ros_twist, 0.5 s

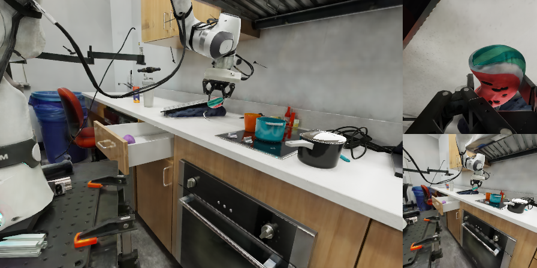R 620 358 135, 11 41 -90, -89 45 9, 57. Camera 214 -458 229, 37 89 -27, 93 -37 6

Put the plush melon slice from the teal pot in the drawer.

twist: {linear: {x: -0.103, y: 0.107, z: -0.009}, angular: {x: 0.24, y: -0.12, z: 0.20}}
gripper: {position: 0.017}
